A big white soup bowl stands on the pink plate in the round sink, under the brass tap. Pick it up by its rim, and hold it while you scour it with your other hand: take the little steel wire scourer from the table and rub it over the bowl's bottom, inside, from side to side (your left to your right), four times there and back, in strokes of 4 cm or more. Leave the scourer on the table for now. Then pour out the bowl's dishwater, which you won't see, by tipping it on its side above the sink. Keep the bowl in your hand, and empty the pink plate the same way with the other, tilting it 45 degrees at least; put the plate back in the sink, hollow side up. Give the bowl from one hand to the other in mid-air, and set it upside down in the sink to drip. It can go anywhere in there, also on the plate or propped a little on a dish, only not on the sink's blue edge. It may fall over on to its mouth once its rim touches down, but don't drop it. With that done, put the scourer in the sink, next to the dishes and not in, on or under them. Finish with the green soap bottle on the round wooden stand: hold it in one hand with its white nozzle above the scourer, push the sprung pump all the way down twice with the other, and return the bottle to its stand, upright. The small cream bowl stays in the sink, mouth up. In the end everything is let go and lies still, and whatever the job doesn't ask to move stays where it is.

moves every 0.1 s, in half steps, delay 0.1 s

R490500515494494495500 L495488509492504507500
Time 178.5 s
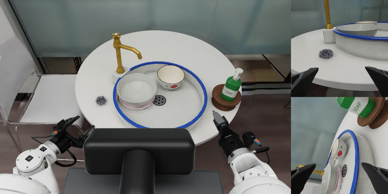C550 R566666364482520596540591488073e557652227 L437689378549520585586505449073e448661259

R481498529488490489500 L491474518486508515500
R472488546485486486500 L486452531483512525500
R467488553482482482500 L485448535479514528500
R465484556483482480500 L484442537480516530500
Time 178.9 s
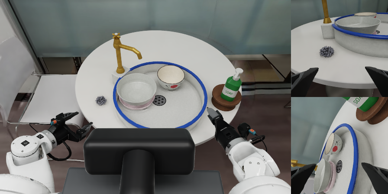C550 R562667369477533592548585481073e561655235 L435685382551537578582507443073e442661263

R467486557482482482500 L482444536478516529500
R467486557480482481500 L483444538478516529500
R467484560480482481500e567496608 L482444540478516529500e388454566
R459488560482482482500e571486608 L486458540479514528500e391444564
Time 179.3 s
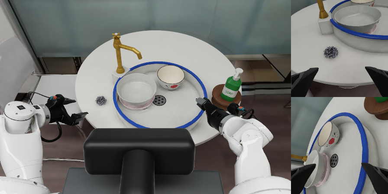C550 R554666381471553580563574474073e569658256 L432673390549562562572511432073e425655276

R457498559481480479500 L486474536481514529500
R465496543487486487500 L491484527486510520500
R463496542490488488500e526478576 L497494528490506515500
R451508543485488486500e525472584 L504508531488506514500e463456542
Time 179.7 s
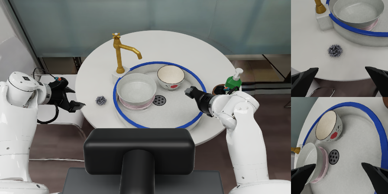C550 R546667390469565570573563474073e576655276 L431671395543575551565513426073e411646288

R449510548484486483500 L511512532487508513500e463450546
R444508548487486487500 L503520530491506513500
R439510545488488489500 L511526532493504510500
R435512543488488489500e487464583 L518534531493504510500
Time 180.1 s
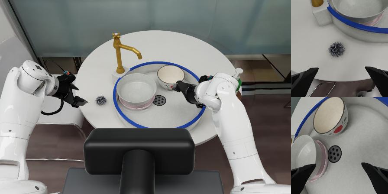C550 R536671399472576559582551474073e576650292 L433676401538582542561512422073e408639296

R453506530491490491500e504464558 L515520523496504504500e500480527
R467508530492492489479 L516522522496504503500e499480524
R458514535489492490479 L510532525496502507500
R445512533489490490488 L517532524495502506500
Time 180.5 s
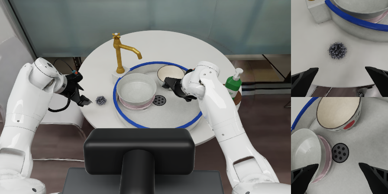C550 R526674405473582551586544475054e573644304 L436682406536585539559512420073e410637302

R454508528491492491500e482462554 L519526521496504504500
R476502517496496496500e506468532 L511512514
R488502514497496496487 L508510511
R486506515496496496487 L505512512498500504500e500488513
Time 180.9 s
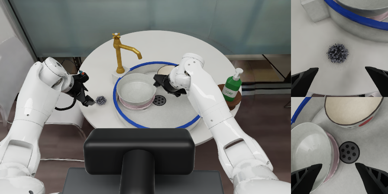C550 R520675409474585546589539477047e569639312 L438685409535586537558511419073e413635306

R476506512496496496493 L508514511e501486516
R478502512e495476524 L502510510
R487504509497498496500e503476521 L501508507499502502500
R495502511497498496500 L506508505
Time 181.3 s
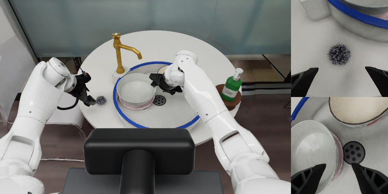C550 R516677411475587543590537478041e567636316 L439688411533587535557511419073e414634308

R490500511497498496500 L507506508
R485502508 L505508507499500502500
R486502506497496496500 L504506506
R494502504e502484510 L503502504
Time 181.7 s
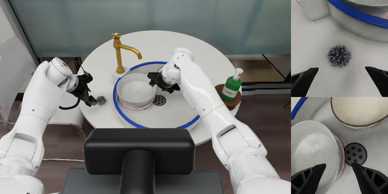C550 R514677413477588541591534478041e565633319 L440690412533588535557511418073e415633310

R496498503e508488506
R504498502
hold
hold
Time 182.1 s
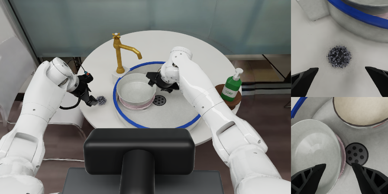C550 R514677413477588541592534479041e565631320 L440690412533588535557511418073e416633311

hold
R496518507 L507516508
R493534514 L512534515
R489546517 L519546516
R486546520 L520546517
R486544518 L520544517
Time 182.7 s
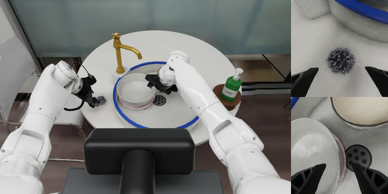C550 R512685417477588541592534479041e562631321 L443698415533588535556512418073e420633313

R487542516 L519542516
R493524510500500500460 L512524508498500499460
R496506503500500500460 L506506501498500499460
R497498501502500501474 L500498500500500500460
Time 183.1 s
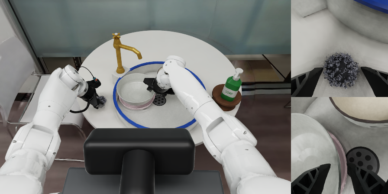C550 R511691419477588541592534479007e559630322 L445703418533588535556511418040e425632316

R497498501500500500494 L500500500500500500460
L498500499500500500467
L499502497498500499467
L499502497498500499467
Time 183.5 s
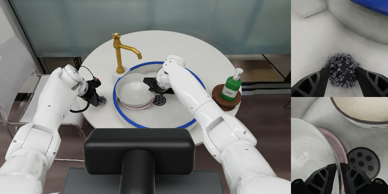C550 R510690419477588541592534479005e559630322 L445703418533588534556511418033e424632316

R500482500 L500470500
R500466500 L500438500
R498454499503502504496 L500422504
R499452497 L503426504501502503490
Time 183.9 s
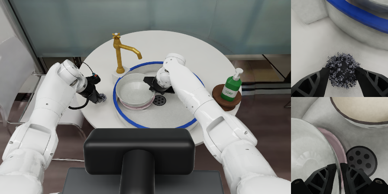C550 R511686418477589540592533478005e560630322 L446693417533588534557510418033e423631316

R501458494502504501496e520492501 L507428504
R506468483502508501496e526502493 L518430509501502503490
R511472474502510501496 L529434510499504502490
R511480465501512503496 L539436511499506502490
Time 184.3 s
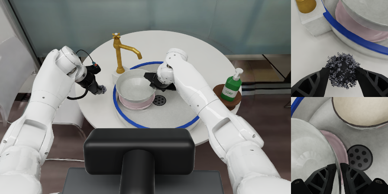C550 R513680414480589542590533473005e564631320 L449680418533589532555510417033e421627319

R511484465502514501496 L544438511499508502490
R510484462502514501496 L549440509499508502490
R510486462501514503496 L547442508499506502490
R509486469501512503496 L556452499499508502490
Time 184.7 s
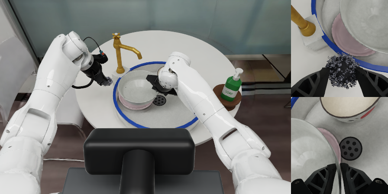C550 R515677407484589544587533464005e568635316 L457670420533590530551510414033e424622323

R509488473502510501496 L563462491497510501490e509472518
R508488475502508501496e531494491 L567468487497512501490e509470518
R505490480501506503496e530488497 L562478484498510504490
R507490490503504499496 L565488477496510503490
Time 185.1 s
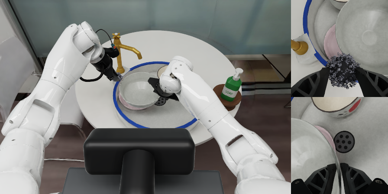C550 R517676401487589544584534457005e573636313 L471662418534591526544509411033e427617326

R504488493 L571496471496512503490
R501492494502502501496 L570496473498512504490
R503494495e519484503 L565500473496510503490
R501494494502504501496e521480506 L555500476496508503490e509484509
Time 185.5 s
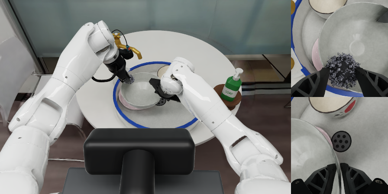C550 R518676399487589544583534456005e575635313 L485662412533592521537508407033e431616328

R503490499 L543500481497508501490e503482508
R499492502 L517498493
R499492502 L514500494
R500492500e514480507 L521500490499502502490
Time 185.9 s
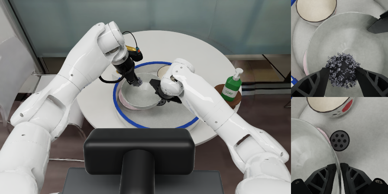C550 R518675398489588545583534455005e578633313 L491662410533592519534507406033e432614329

R498492499e518476509 L524500488
R501492503502500501496 L518500491499504502490e499484506
R498492504 L514500494e496482504
R496492503 L506498496
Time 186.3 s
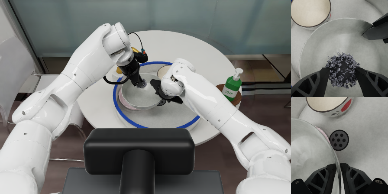C550 R518675398489589545583534455005e580630314 L495662408533593518531507405033e433613330

R498492504e512480508 L507500495498500499490
R499492502502502501496e513476509 L512500495498502499490
R503492504 L512500495
R498492504 L506500496
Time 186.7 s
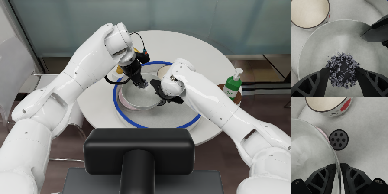C550 R519675398489589545582534454005e581628315 L497662407533593517530507405033e433612330

R496494503 Le495490502
R496494503 Le495490502
R496494503 L495498502
R496494503
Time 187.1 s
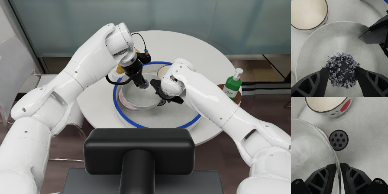C550 R519675398489589545582534454005e582628315 L498662407533593517530507405033e433611330

R498496504
hold
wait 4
L503526499500502500490
L507550499497504501490
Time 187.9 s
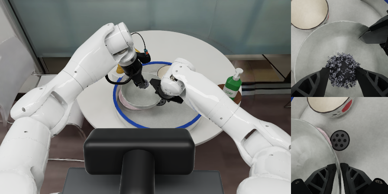C550 R518674398488588546582534454005e582628315 L497663407533593517530507405033e434612330

L511568496
L513570497496504498490
L512562495
L509552496496500496490
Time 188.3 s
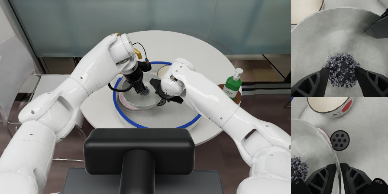C550 R518674398489588546582534454005e582628315 L498676407533593514528505404033e437616329

L511546496497500492490
L508548497497500492490
L486532497
L463516497
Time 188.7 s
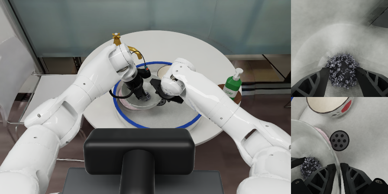C550 R519674398489588546582534454005e582628315 L499683407538592513528502404033e438619328

L460508500
L471508499
L502506496
L519504498
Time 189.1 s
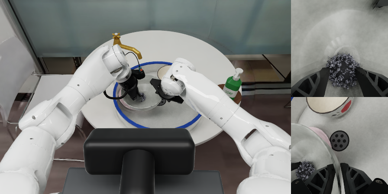C550 R519674398489588546582534454005e582628315 L494684407538592513528502404033e436620327

L548502498
L569500497
L564500494
L543502495
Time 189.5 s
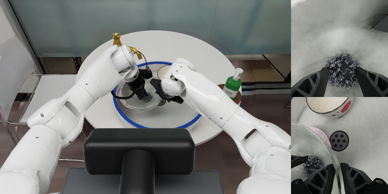C550 R519674398489588546582534454005e582628315 L504683407538592513528502404033e441619328

L506504496
R496498498 L484506496
R496498498 L454508497
L431512499
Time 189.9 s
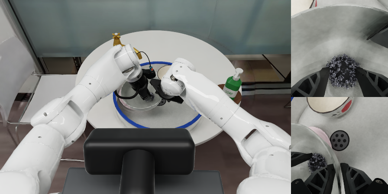C550 R518674398488588546582534454005e582628315 L504683407538591513528502404033e441619328

L437514500
R504500502 L454514497
R504500502 L493510496
R504500502 L514508498
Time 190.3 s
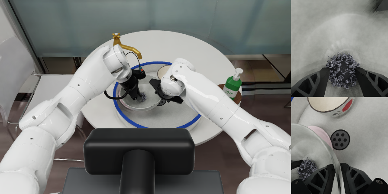C550 R518674398488588546582535454005e582628315 L495684407539591513528502404033e436620327

L546504498
L567500496
L564498494
L543502495
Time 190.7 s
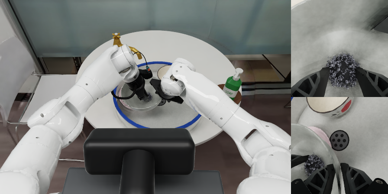C550 R518674398489588546582534454005e582628315 L503683407538592513529502404033e441620328

L506504496
L484506496
R496500500 L454510497
L434512498
